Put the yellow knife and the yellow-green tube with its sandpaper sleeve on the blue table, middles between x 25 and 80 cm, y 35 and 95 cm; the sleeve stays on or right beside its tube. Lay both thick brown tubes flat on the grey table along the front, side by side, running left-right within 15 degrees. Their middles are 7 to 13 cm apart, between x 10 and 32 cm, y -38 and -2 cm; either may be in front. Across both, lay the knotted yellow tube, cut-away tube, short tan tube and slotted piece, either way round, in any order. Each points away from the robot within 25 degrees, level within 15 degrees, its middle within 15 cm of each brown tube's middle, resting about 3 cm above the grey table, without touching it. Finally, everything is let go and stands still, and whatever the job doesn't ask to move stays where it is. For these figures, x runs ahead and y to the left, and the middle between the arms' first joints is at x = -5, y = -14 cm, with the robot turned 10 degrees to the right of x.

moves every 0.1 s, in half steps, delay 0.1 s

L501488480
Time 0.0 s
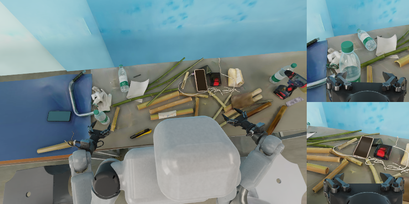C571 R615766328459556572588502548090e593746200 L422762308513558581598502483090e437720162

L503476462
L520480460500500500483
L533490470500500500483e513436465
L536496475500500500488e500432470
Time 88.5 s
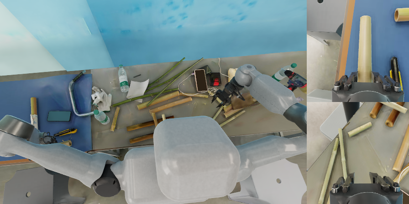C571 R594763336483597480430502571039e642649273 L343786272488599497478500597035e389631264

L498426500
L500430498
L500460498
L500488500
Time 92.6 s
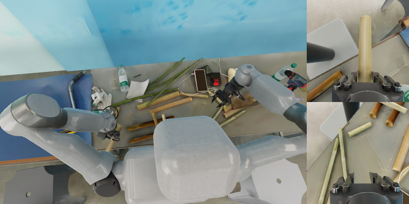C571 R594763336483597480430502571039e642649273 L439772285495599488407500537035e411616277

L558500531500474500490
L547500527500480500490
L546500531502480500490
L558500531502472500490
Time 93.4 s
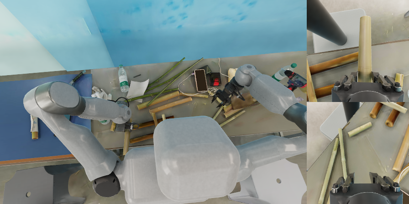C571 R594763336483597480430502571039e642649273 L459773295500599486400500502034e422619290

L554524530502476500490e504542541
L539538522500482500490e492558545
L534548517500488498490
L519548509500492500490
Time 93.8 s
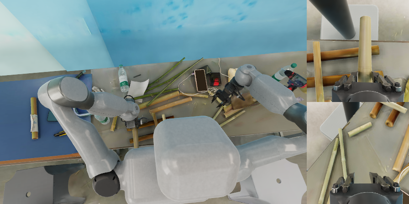C571 R594763336483597480430502571039e642649273 L469779300502599487401500486034e424627298

L510544503
L504538503e481550520
L500532502e474548514
L502522500
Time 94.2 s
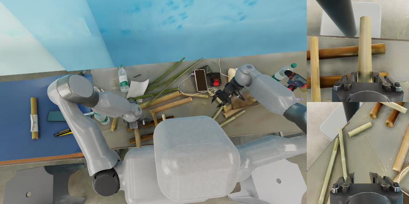C571 R594763336483597480430502571039e642649273 L471787300502599487401500484034e425636304

L502516502
L501508504500500500523
L499502504500500500523e492508499
L500500502500500500520e490506499
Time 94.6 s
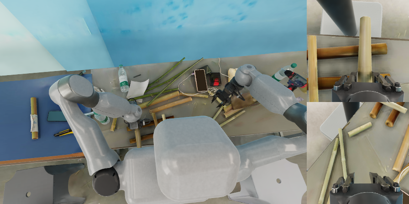C571 R594763336483597480430502571039e642649273 L471790300502599487401500483050e423640306

L502500500500500500506
hold
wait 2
L500484502
L500468502
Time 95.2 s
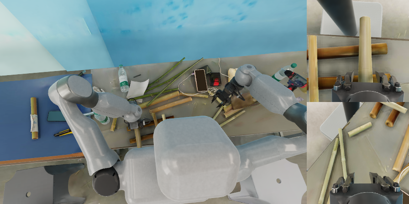C571 R594763336483597480430502571039e642649273 L471789300502599487401500483056e422640305

L500452500
L500442498
L502434500500500500486
L502430500500500500486e477454452
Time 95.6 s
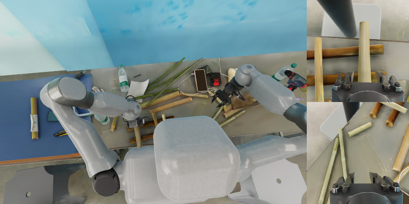C571 R594763336483597480430502571039e642649273 L471778301502599487401499483052e420632299

L502458500502500498491e482474469
L502488500
hold
hold
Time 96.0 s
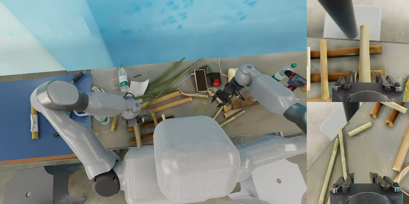C571 R594763336483597480430502571039e642649273 L471773301502599487401500483043e418628295

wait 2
L500504512500504498500e504500503
L495516548503510494500e511502508
L479530592505516491500e518504515
L451538616505522491500e525506520
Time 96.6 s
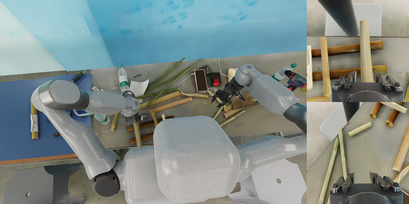C571 R594763336483597480430502571039e642649273 L471775307505599488401504490043e419628296

L416538619503526496500e529508522
L384530605495528503500e533510525
L361514583488524510500e533510525
L356500562486516516500e529510520
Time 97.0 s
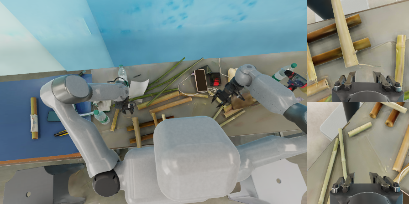C571 R594763336483597480430502571039e642649273 L450781328504598482401506513043e425629301

L376490545486510516500e522510517
L419488527490504511500e515506510
L465494515e507502505
L493500505
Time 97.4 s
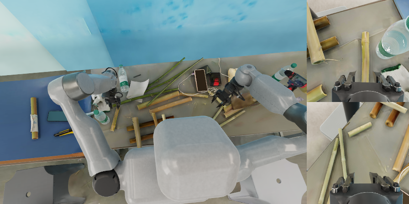C571 R594763336483597480430502571039e642649273 L432779334496597475401500517043e429631303

hold
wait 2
L499518496
L499536492
L496550485
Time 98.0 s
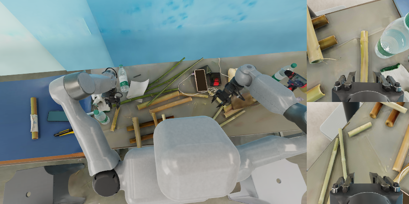C571 R594763336483597480430502571039e642649273 L432783333496597475402500517043e429633305

L494554485
L494550487
L495544489
L495534491
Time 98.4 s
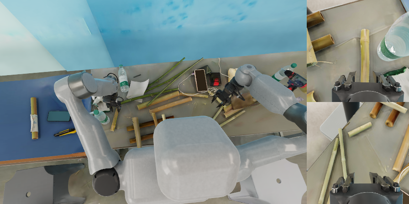C571 R594763336483597480430502571039e642649273 L432792331496597475402500517043e428639308

L497528492
L497524495
L497524495
L497520495
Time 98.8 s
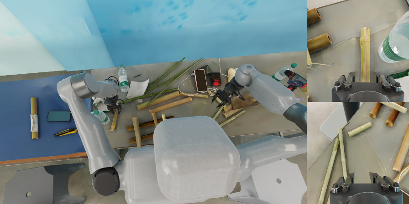C571 R594763336483597480430502571039e642649273 L432798329496597475401500517043e428644310

L496514497
L496506499502498500460
L498502502502498500460
L498500498500500500470
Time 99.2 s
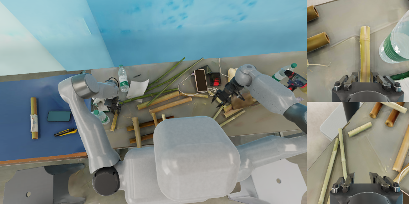C571 R594763336483597480430502571039e642649273 L431800329496597476401500517024e428645310

L498500500500500500478
L500500500500500500478
L500500500500500500478
L500486500
L500470500
L500452500
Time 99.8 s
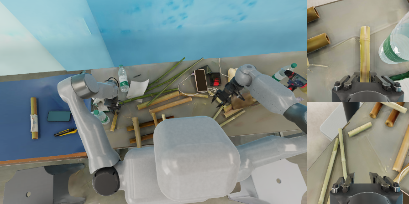C571 R594763336483597480430502571039e642649273 L431797329496597476401500517024e427642309

L500442498
L500428500
L500418500
L500416502
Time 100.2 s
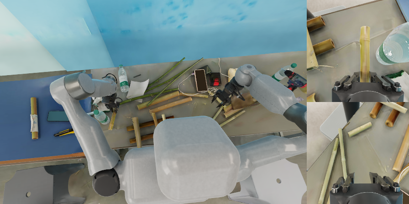C571 R594763336483597480430502571039e642649273 L431785329496597476401500517024e428634304

L500418500e518438462
L500454500e517462480
L498486500
L499500496
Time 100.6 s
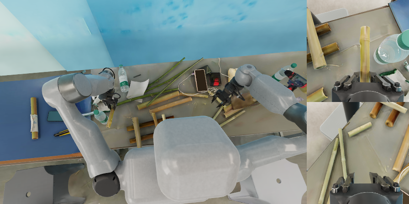C571 R594763336483597480430502571039e642649273 L431773329496597476401500517024e429624298

hold
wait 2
L508502501e502500502
L531506507505498497490e502502502
L563508511509494493490e504502503
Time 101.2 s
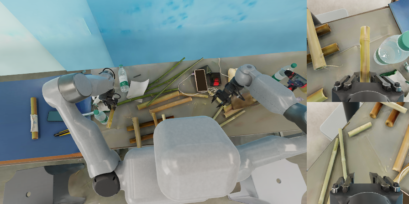C571 R594763336483597480430502571039e642649273 L434773330497597477401500516024e430624299

L587510510509490491490e503502505
L606508507509488491490e503504507
L617506499509486491490e503506507
L621500485507482493490e505504507
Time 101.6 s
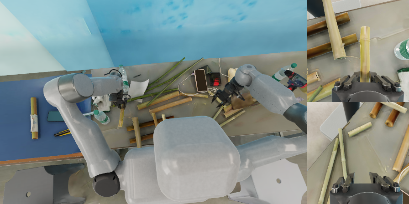C571 R594763336483597480430502571039e642649273 L454775332504599485400505506024e430624299

L617494470501480494490e505506507
L607490455496480497490e505506507
L593486441494478501490e505506507
L581482429490480503490e505504505
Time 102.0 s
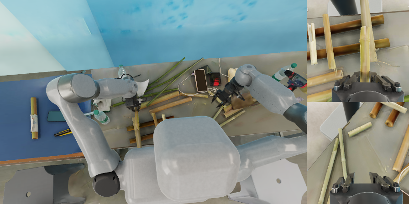C571 R594763336483597480430502571039e642649273 L473773326508599486401506490024e431625300

L565480424485484504490e503504505
L548480430485488506490e503504505
L534482444489492505490e501504504
L521488467493496503490e502502502
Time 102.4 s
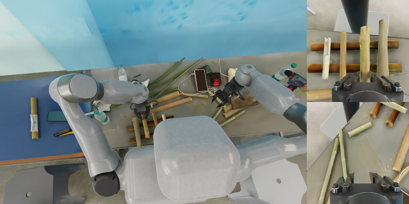C571 R594763336483597480430502571039e642649273 L485769310506597477403501477024e432626301

L508496485e500502502
L503500496
hold
hold
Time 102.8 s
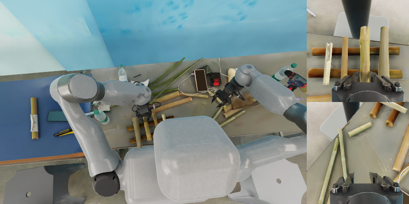C571 R594763336483597480430502571039e642649273 L486769309505597476403500477024e432627302

hold
L502524500
L502550500
L500564500e477570535
L498564500e467578532
L504558499
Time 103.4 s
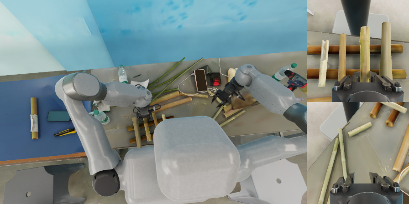C571 R594763336483597480430502571039e642649273 L486780308505597476403499477024e431637307

L504550501
L500540502e484548514
L498534502e475548508
L502524502
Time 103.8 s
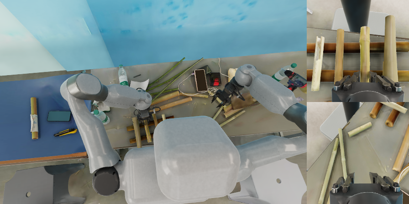C571 R594763336483597480430502571039e642649273 L486788308505597476403499477024e428646311

L504518503
L501510504500500498520
L500504502500500498520e488512498
L497502504502500500516e488508498
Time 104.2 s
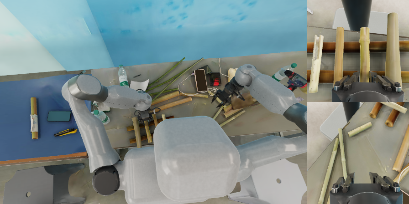C571 R594763336483597480430502571039e642649273 L486791308506597475403500477031e427650312

L500500502500500500505
hold
hold
hold
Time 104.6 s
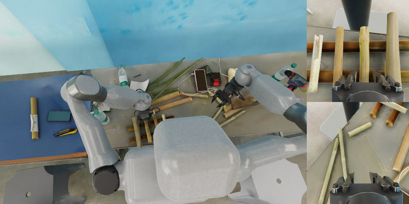C571 R594763336483597480430502571039e642649273 L486791308506597476403500477042e426651311

L500484502
L500466500
L502448500
L502438498e473470476
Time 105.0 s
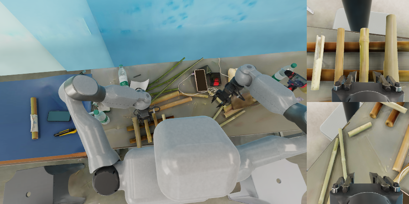C571 R594763336483597480430502571039e642649273 L486787308506597475403500477042e424648310

L502430500e470466471
L504428499
L502456500
L500486500
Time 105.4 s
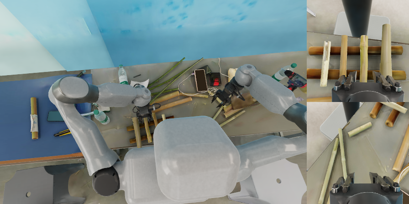C571 R594763336483597480430502571039e642649273 L486774309506597476403500477042e420641305

hold
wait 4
L474494498502500502500e486488486
L416478492503500505500e451466449
L364460475e413446405
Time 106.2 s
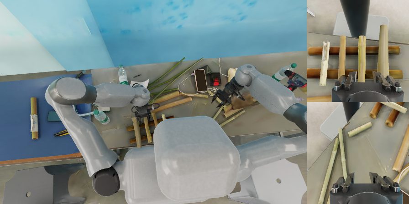C571 R594763336483597480430502571039e642649273 L482772308505597476403499477042e416638301

L358454449e400448377
L391460432498498498500e412464380
L441474443e445482417
L479490475e479494467
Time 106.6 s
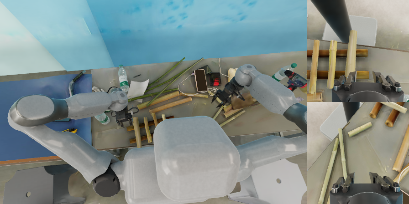C571 R594763336483597480430502571039e642649273 L457764299505597476403499477042e400630281

L495498493
hold
hold
hold
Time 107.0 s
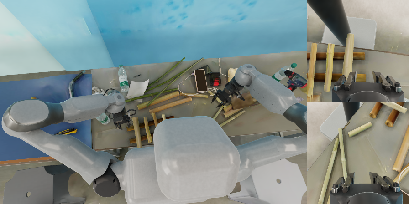C571 R594763336483597480430502571039e642649273 L456763296505597476403500477042e397630277

hold
hold
hold
hold
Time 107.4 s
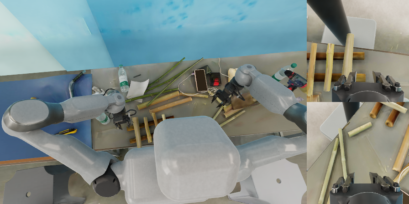C571 R594763336483597480430502571039e642649273 L456763297505597476403500477042e398630277

hold
hold
hold
hold
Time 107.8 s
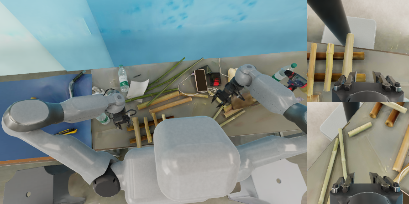C571 R594763336483597480430502571039e642649273 L456763297505597476403500477042e398630277

hold
hold
hold
hold
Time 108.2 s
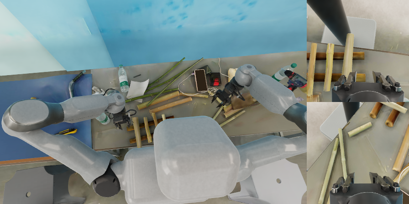C571 R594763336483597480430502571039e642649273 L456763297505597476403500477042e398630277

done
